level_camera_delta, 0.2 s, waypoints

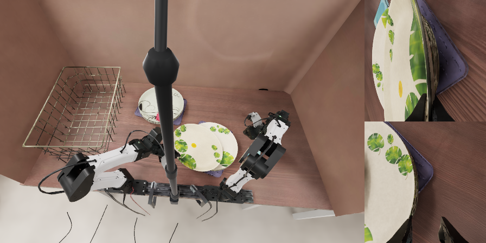R 377 825 470, -31 85 43, 91 13 40, 21. L 0 844 336, 76 64 4, -59 73 -35, 4. Camera 964, 2 84 54, 100 -2 0

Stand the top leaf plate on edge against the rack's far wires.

R500500500500500500499 L512454509508501491496
